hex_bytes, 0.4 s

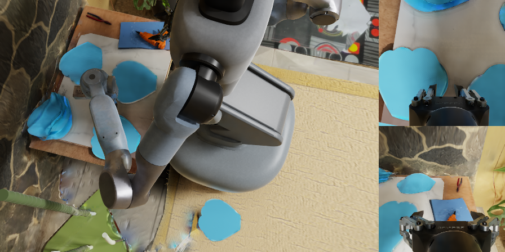R -152 1224 761, -81 57 12, 17 3 98, 103. L -291 1308 429, 0 100 0, 5 0 100, 41. Camera 1690, 0 96 28, 100 0 0

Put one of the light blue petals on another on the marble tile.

80080080080080080000081580385E8017FE8009C3
